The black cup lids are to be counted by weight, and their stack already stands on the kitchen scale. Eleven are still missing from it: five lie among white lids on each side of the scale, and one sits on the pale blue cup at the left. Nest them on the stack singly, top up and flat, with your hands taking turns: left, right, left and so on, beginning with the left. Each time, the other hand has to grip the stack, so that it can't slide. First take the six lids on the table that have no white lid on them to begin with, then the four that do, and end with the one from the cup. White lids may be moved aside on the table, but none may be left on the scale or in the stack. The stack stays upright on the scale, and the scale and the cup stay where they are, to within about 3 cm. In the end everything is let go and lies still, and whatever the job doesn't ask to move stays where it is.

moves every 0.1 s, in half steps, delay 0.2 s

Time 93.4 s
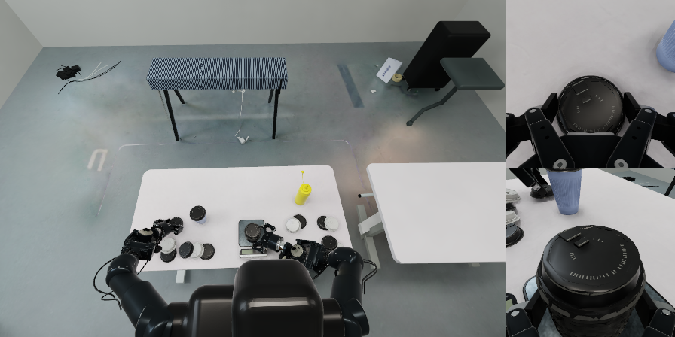C560 R499797323421543543549503587083e590725280 L397806343519579559405500530077e390707269

L493478508
L496496502
L498496501
L499496503
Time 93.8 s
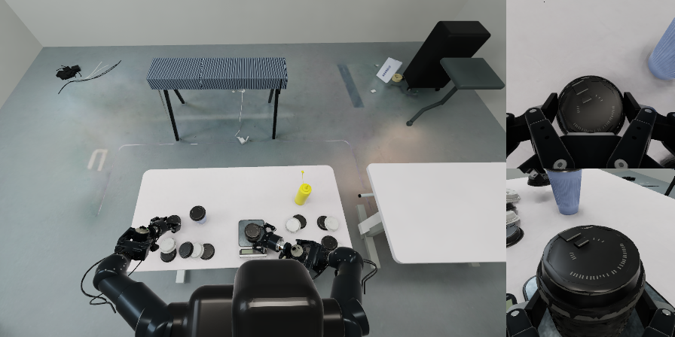C560 R499797323421543543549503587083e590725280 L396798344519578559405500530077e386700268

L499496503
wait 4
L514482487500504500500
L527466477500508500500
L543446463500512500500
L549434454500514500500
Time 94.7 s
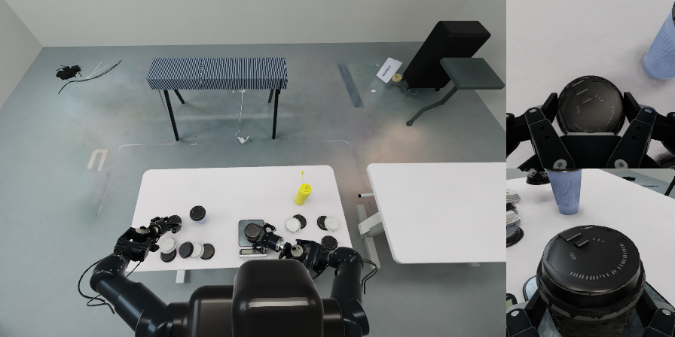C560 R499797323421543543549503587083e590725280 L398796343520578559405500532077e384697266

L557426450500516500500
L554424449501516502500
L562434457500516500500
L567446463500516500500
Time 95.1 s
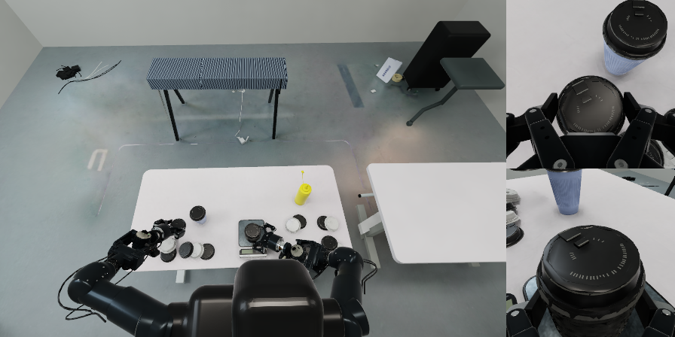C560 R499797323421543543549503587083e590725280 L411781332527578556410499543077e378686259

L572464479502514499500
L575480491502514499500
L574490493500512500500
L581492494499514498500
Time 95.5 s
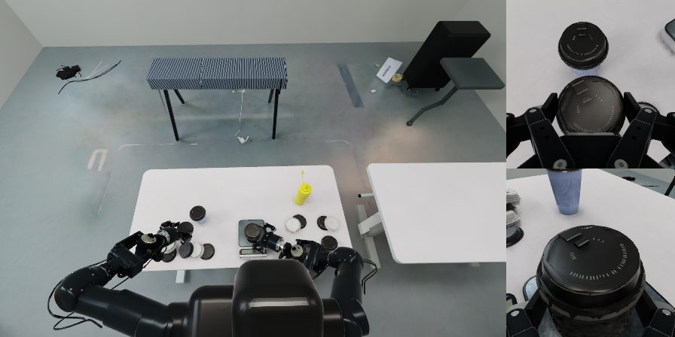C560 R499797323421543543549503587083e590725280 L424774327531578554415499552077e377681257

L582494496499514498500
L581496499501512497500
L582498498501514497500
L583500495499514498500
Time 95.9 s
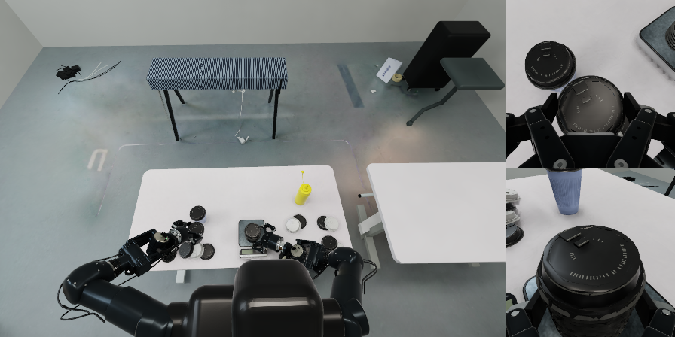C560 R499797323421543543549503587083e590725280 L439772326536578551419498559077e380684262

L582500498499514498500
L584500497499514498500
L582500498499512498500
L583500500499514498500
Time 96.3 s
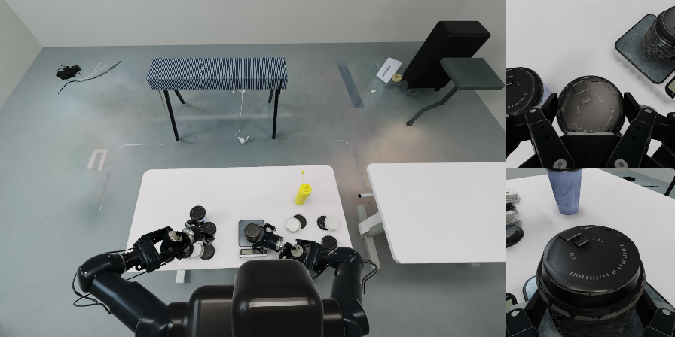C560 R499797323421543543549503587083e590725280 L454773326540579548424499565077e384688270

L583502500499514498500
L581502501499514498500
L582502498499514498500
L579502500502512499500
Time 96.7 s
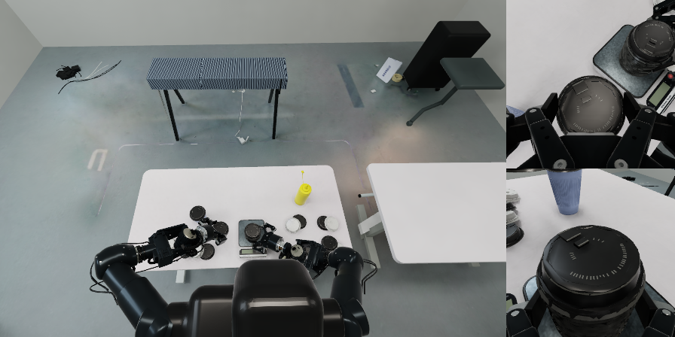C560 R499797323421543543549503587083e590725280 L467773325544579544430499571077e390692277

L581502499500512500500
L582504498499514498500
L581502501501514497500e561500543
L580506497500514500500e564496544
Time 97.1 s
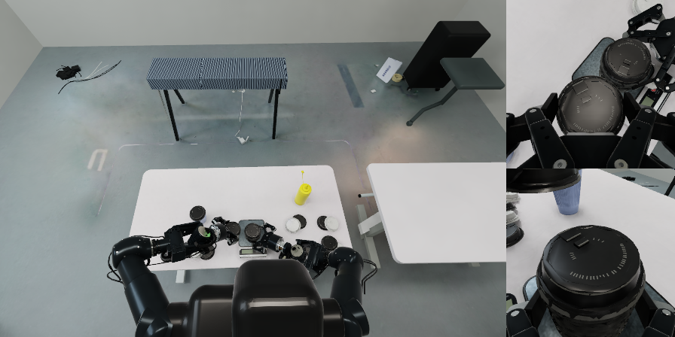C560 R499797323421543543549503587083e590725280 L482773326547579540436499577077e399696284

L578502502500514500500
L570506499500510500500
L558512498500508500500
L549510496499508498500e546496519
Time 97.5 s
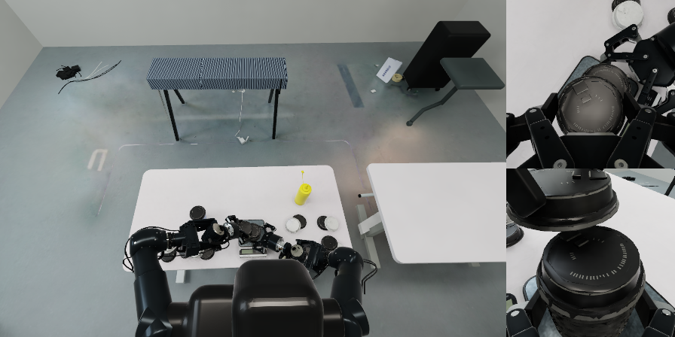C560 R499797323421543543549503587083e590725280 L496774326550578536443499582077e410697291

L531508497e533488516
L515512500
L508518499
L503522497
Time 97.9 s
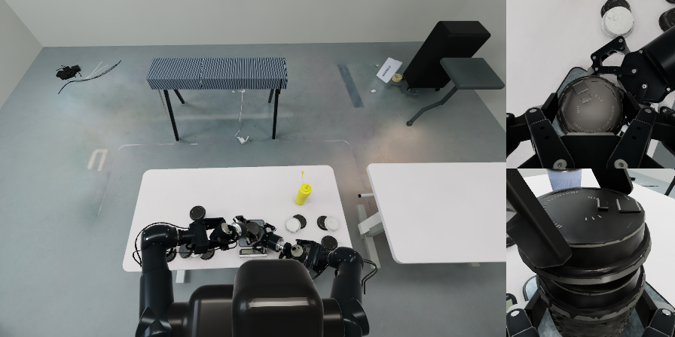C560 R499797323421543543549503587083e590725280 L504776326552578534446499584077e418697294

L505520496
L503518497
L503518497e511500504
L503518497e511500504
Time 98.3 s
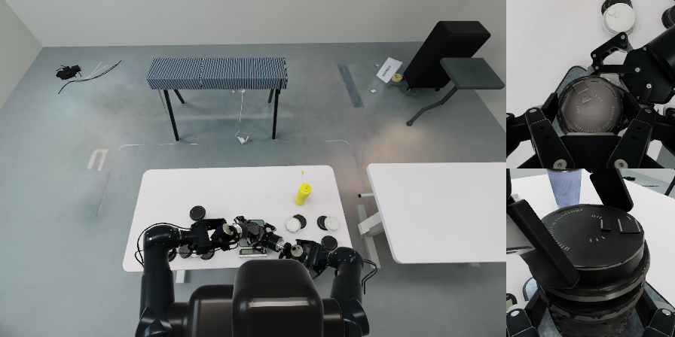C560 R499797323421543543549503587083e590725280 L504780326552578534446499584077e419698295

L504512498500502500500
L504506498500502500514
L501504497500502500511
L503502497500502500509
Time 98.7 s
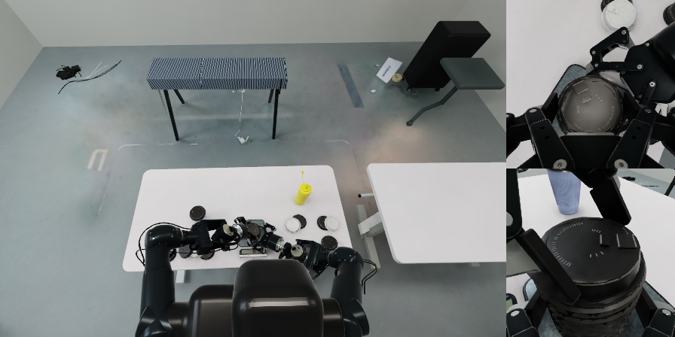C560 R499797323421543543549503587083e590725280 L505782326552578534446499584078e420699295

hold
hold
hold
hold
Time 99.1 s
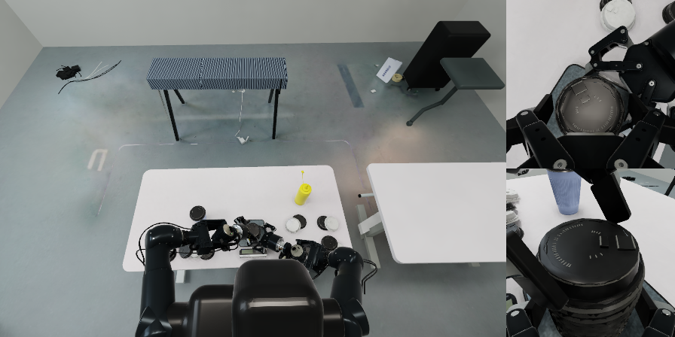C560 R499797323421543543549503587083e590725280 L505783325553578534447499585087e419699294

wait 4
R501500502500500500514 L488498492503500497500
L476494487505500491500
R520496491 L464498483505498487500
R537488481 L461498482508498483500
R557488475498500495500 L466508482509498485500
R564486476493500490500 L474516486506498489500
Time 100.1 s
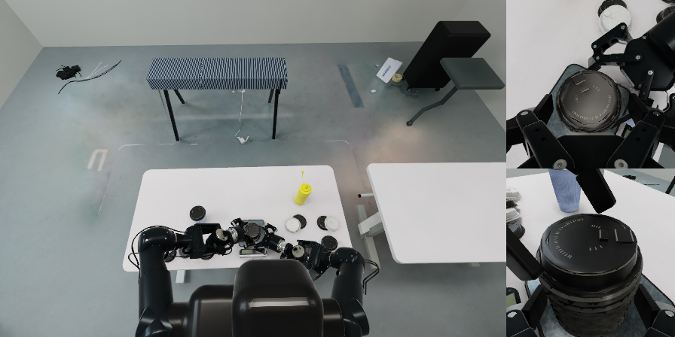C560 R502798321421544543549503587086e592724279 L501781323559572537447499585087e414699292

R554486484496500491500 L481518491503498492500
R557490490497500493500 L487520495505500491500
R565494488496500491500 L488524499506500489500
R568498489495502489500 L489526496506498489500
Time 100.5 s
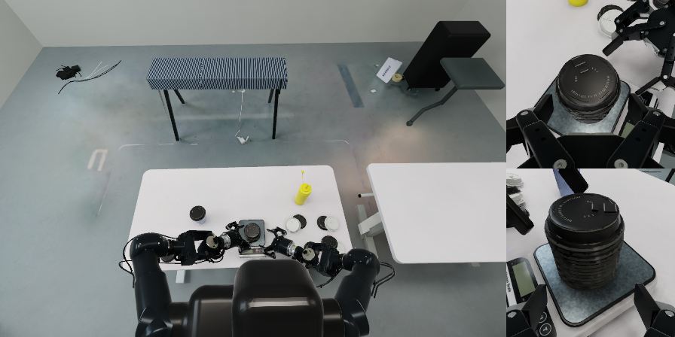C560 R514796316424551541549503587086e601717277 L498783321565564541447500585087e408702288

R566498490495502489500 L490528498507498490500
R568496489493500490500 L495528498506498489500
R567496492496500491500 L497526497504500489500
R565498493496500491500 L500526496504500489500
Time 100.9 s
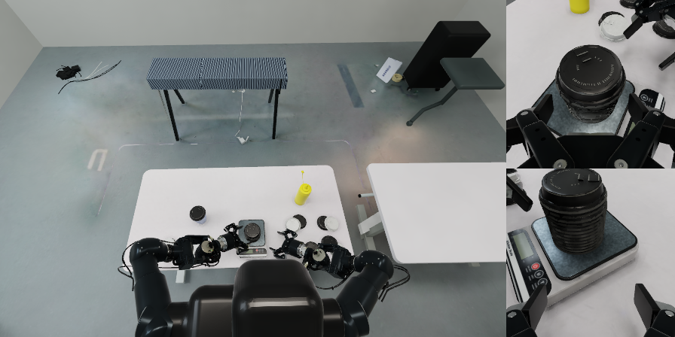C560 R530796312429560538549503587086e609709274 L496788321571555545447500585087e407708285

R566500490495500489500 L502526499507498490500
R565498493495500489500 L504526498505500491500
R565498493496500491500e523474474 L510518502504500489500
R569500493496500491500e523476472 L514512507506500489500
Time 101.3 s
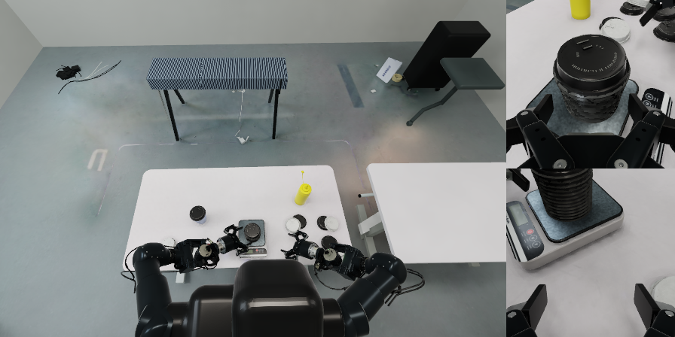C560 R542797310434566536550503587086e614703271 L496792321574548547447500585087e408713282

R569502493495502489500 L518510505507500490500
R567504494495502489500 L517508508504500494500
R567504494495500489500 L519506507502500495500
R567504494495500489500 L518502510502498495500
